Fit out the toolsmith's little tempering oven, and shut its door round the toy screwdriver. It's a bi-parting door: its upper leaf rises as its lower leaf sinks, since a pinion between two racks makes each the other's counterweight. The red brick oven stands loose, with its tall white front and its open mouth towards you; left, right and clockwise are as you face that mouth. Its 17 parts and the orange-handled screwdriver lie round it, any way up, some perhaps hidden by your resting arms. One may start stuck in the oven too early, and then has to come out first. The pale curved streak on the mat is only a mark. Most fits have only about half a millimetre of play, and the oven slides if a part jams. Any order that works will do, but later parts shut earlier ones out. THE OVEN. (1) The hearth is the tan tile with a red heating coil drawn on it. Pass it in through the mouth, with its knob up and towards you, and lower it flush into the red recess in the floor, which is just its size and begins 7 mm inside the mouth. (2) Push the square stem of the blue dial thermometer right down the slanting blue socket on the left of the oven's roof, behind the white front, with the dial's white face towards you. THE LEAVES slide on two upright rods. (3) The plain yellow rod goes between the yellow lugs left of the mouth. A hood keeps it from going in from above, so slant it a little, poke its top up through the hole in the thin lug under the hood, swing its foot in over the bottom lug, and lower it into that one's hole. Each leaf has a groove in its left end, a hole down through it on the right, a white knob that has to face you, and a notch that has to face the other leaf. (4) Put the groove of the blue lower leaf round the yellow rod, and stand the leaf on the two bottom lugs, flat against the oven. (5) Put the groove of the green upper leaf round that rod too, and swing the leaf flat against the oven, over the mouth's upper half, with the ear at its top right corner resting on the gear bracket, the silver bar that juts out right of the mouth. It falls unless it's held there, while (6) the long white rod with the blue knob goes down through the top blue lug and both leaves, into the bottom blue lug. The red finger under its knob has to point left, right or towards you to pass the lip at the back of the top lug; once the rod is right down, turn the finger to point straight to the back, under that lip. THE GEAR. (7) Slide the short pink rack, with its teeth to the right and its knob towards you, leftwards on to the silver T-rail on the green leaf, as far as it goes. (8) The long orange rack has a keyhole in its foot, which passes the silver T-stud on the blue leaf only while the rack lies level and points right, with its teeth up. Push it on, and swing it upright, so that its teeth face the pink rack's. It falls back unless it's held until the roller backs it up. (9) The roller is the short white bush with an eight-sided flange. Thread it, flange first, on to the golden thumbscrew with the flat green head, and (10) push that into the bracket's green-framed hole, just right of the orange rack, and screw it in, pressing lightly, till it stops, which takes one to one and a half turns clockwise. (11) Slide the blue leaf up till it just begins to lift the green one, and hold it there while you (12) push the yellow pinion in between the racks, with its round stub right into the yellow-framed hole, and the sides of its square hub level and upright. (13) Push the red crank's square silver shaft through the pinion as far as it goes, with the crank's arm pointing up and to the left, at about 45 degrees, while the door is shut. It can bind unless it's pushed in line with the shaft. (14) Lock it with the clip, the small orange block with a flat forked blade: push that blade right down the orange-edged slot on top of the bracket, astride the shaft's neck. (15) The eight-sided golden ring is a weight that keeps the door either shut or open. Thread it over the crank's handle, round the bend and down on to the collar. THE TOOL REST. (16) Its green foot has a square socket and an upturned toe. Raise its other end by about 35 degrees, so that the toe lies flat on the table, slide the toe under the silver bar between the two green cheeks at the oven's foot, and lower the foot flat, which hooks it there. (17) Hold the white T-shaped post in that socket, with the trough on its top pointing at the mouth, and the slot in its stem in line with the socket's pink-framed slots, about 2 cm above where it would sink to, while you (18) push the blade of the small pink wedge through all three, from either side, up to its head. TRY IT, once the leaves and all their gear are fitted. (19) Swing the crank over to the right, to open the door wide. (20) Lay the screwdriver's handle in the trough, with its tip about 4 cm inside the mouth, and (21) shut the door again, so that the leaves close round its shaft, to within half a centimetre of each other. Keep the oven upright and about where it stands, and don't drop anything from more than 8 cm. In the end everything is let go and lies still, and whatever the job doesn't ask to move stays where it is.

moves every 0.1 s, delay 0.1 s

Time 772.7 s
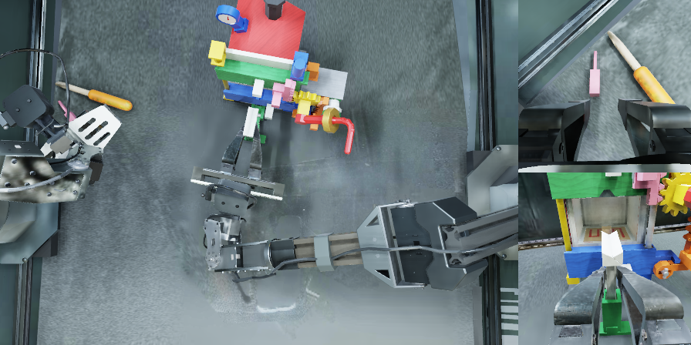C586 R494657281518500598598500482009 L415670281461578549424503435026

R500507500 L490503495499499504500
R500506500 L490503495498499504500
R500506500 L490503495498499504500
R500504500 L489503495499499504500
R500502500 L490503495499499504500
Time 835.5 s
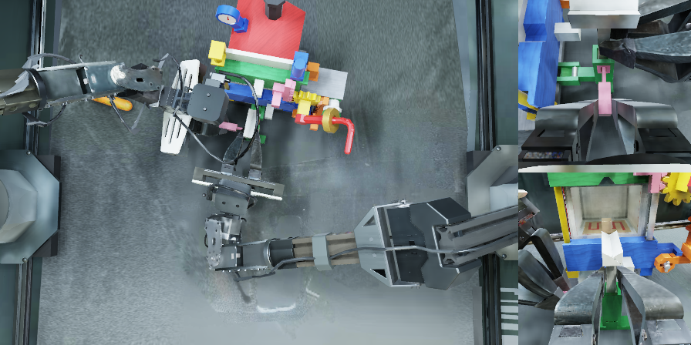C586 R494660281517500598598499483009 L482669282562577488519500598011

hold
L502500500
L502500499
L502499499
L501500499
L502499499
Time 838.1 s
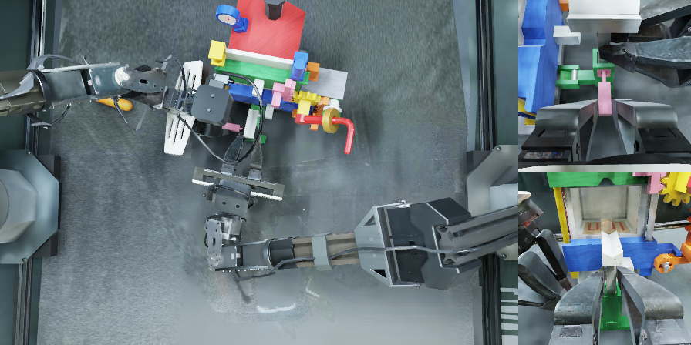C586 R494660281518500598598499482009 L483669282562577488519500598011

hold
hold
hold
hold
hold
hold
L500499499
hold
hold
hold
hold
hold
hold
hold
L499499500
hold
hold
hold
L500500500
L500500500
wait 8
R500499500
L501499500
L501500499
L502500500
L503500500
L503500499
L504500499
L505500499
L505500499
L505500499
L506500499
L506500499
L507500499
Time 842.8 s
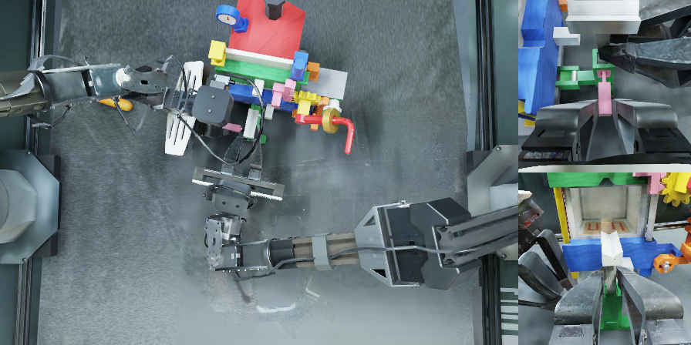C586 R494660281518500598598499482009 L484669282562577488519500598011

R500500500500500500514
hold
hold
R501499500501501500491 L498502500
R502499500501501500490 L498502500
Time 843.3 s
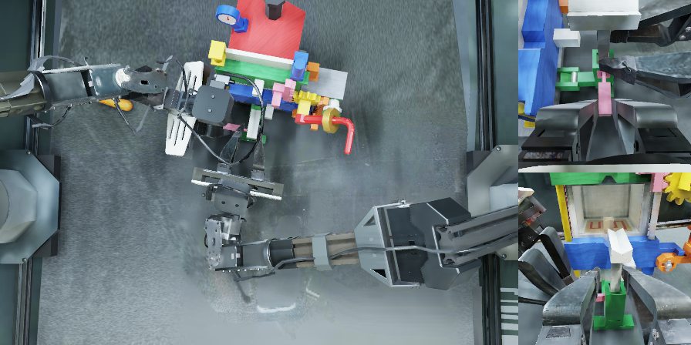C586 R493660281517501599599499483019 L484669282563577488518500598011

R502499500501501500493 L498502500
L498502500
L498502500
L498502500
L498502500
L498502500
L498502500
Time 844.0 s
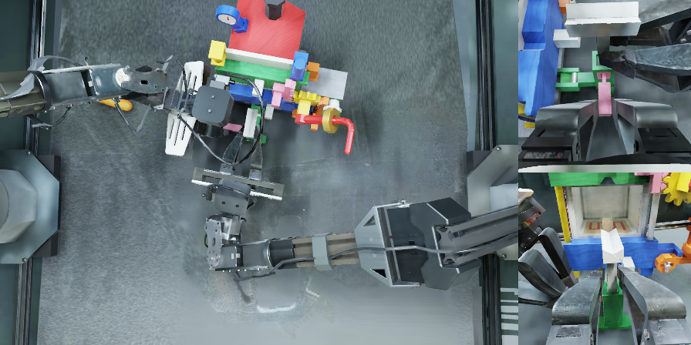C586 R493660281517500599599499483012 L484669282563577488519500598011

L498502500
L498502500
L498502500
hold
L498502500
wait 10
L501500500
hold
L502500500
L503499500
L503500499
L504500499
L505499499
L506499500
L506500499
L507499500
L507500499
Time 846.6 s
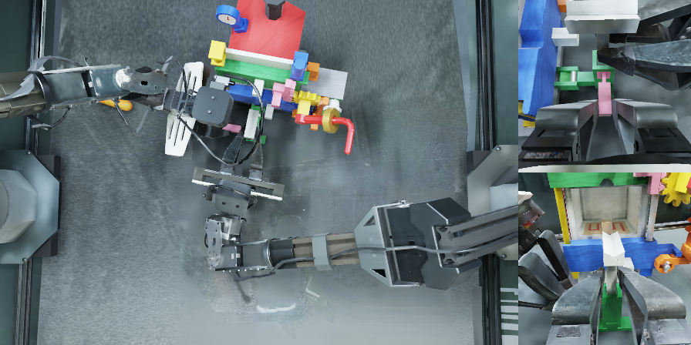C586 R494660281518500598598499482012 L484669282562577488519500598011

L507500499
L507500499
L507500499500500501490
L508499499
L507500499
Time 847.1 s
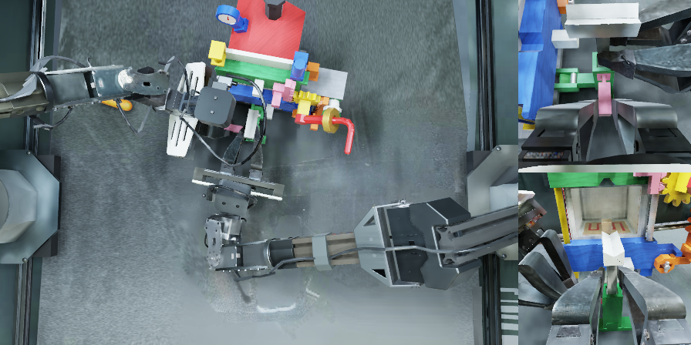C586 R494660281518500598598499482012 L484669282562578488519500598011

L507500499
L507500499
L507500499
L506500500
L506500499
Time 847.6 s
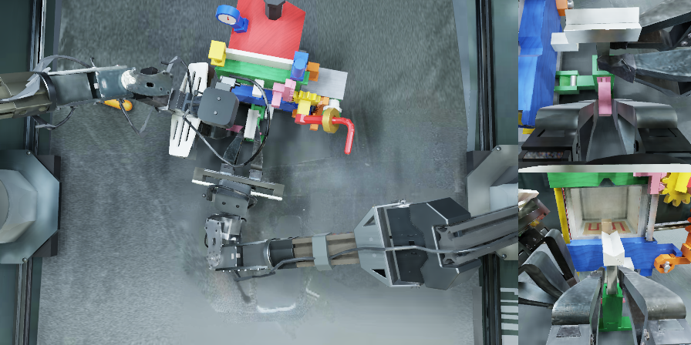C586 R494660281518500598598499482012 L485669281561578488519500598011

L506500499
L506500499
L506500500
L505500499
L504500499
L503500499
L503500500
L503500500
L503500501
L504500500
L503500500
L503500500
L503500500
L503500500
L503500500
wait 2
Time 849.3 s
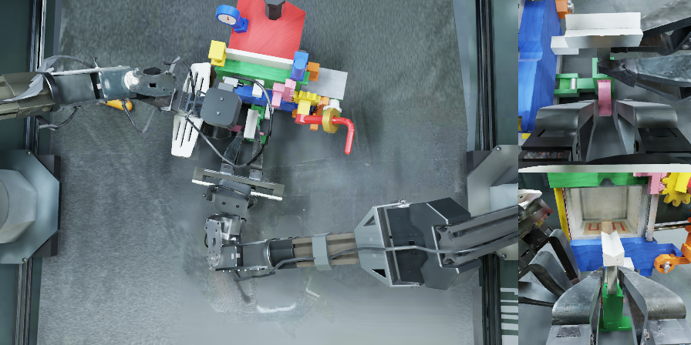C586 R494660281518500598598499482012 L486669281562578488519500598011

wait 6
R500501499499500500510 L500500500500500500514
R500500500500500500510 L500500500500500500514
R500500500500500500507 L500499500500500499511
hold
L499499502
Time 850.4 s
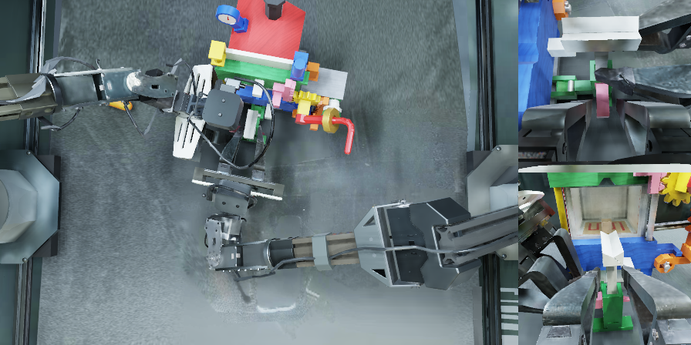C586 R494660281518500598598499482021 L487669281562578488519500598023

L499499502
L498500502
R498500490 L491492504
R496500479 L485483505
R494500470 L479476507
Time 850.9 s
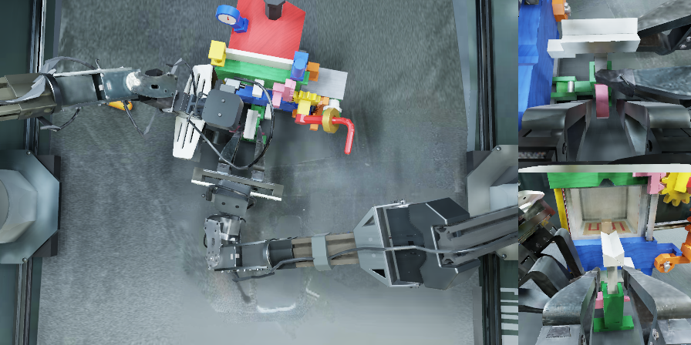C586 R493659280518500598598500482021 L486668280562578487520500598023

R493500465 L476474508501499501500
R497497462500499501500 L465477502503499510505
R502493461500499503500 L456479495505501518505
R521479466500499506500 L444492487510504530509
R537467470500498509500 L437505482513506539507
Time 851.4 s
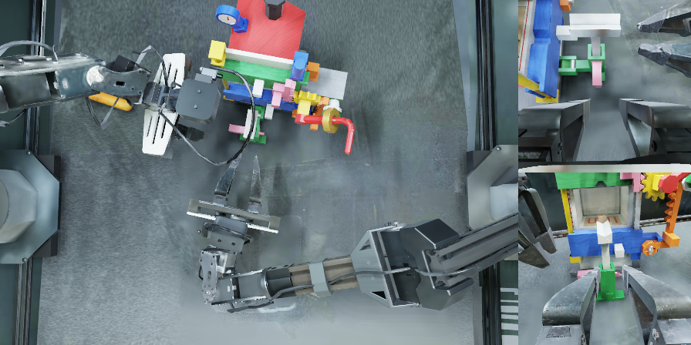C586 R493658266518500598598502482021 L474659280550586489518502598029

R550452478500498512506 L436508494516507543510
R556447483500499512506 L436506509516508544507
R560448489501499513506 L437502532516506543507
R562449491501499513500 L438500546514505543500
R559454490502499520500 L445505550512503537500
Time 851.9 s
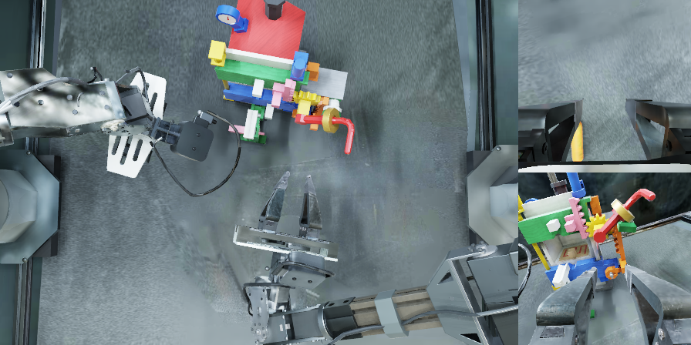C586 R515640259516503599596522484028 L447662278487599504527500596042

R556459487503499526500 L451512550510501531500
R536476484503499527500 L463519537507500520500
R517491480503499525500 L471524525505500512500
R506500487502499514500 L482516512503500506500
R503501494501500505500 L487509505501500504500
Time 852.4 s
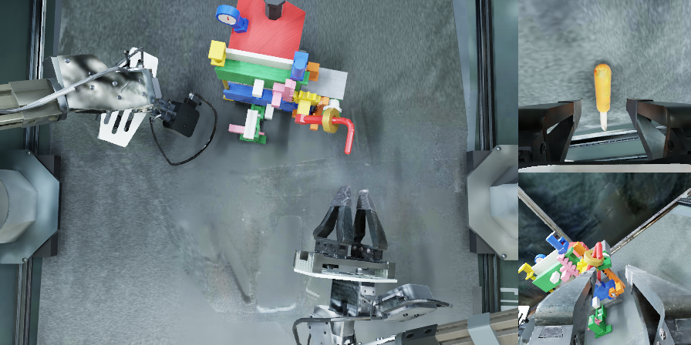C586 R530627253513506599580558487028 L431668293455588515530500595043

R502502497 L491503503
R502501499 L492502502
R502502499 L492501502
R501501499 L492501501
R501501499 L492501501
R501502499 L492500501
R501501499 L492500502
R502501499 L492501502
R501501499 L493501502
R502501499 L492501501
R501501499 L492500501
R502501499 L492501501
R501501499 L492501502
R501501499 L492500502
R501501499 L492500502
R501501499 L492501501
R501502499 L492501501
R501501499 L492500502
R501501499 L493500502
R501501499 L492501501
R501501499 L492500501
R501501499 L492501502
R501501499 L492501502
L490503502
L489506503
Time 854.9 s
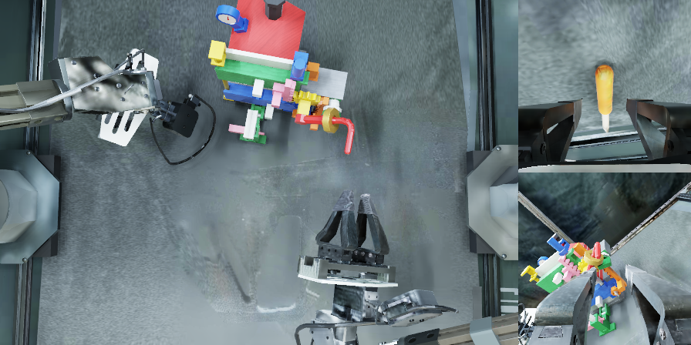C586 R531627252513506599579560486028 L431670294453587515531500595043

L488508503
L487508503
L487507503
L488506503
L489505503
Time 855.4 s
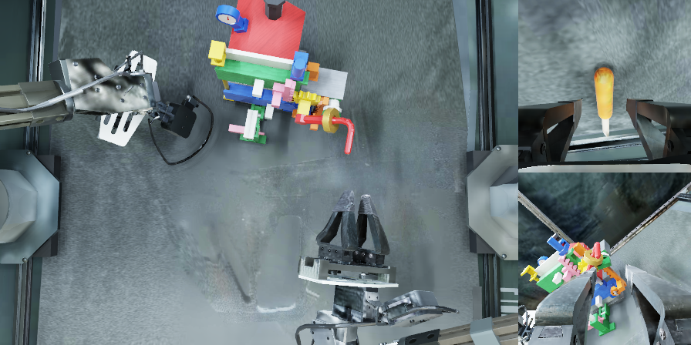C586 R531627252513506599579560487028 L429672294454587516531500595043

L488505503
L489505502
L489505502
L489505502
L488505503
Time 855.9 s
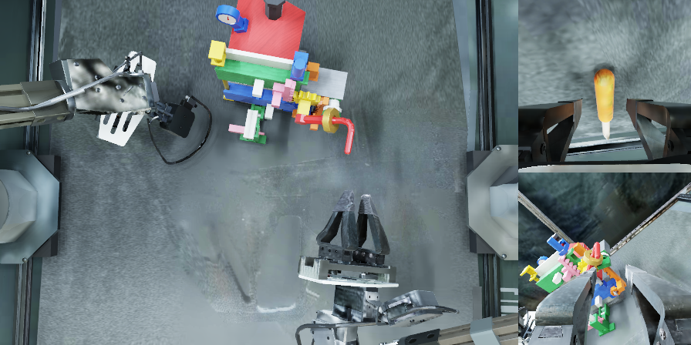C586 R531627252513506599579560487028 L428674294454587516531500595043

L488505502
L489505502
L489505502
L489505502
L488505502
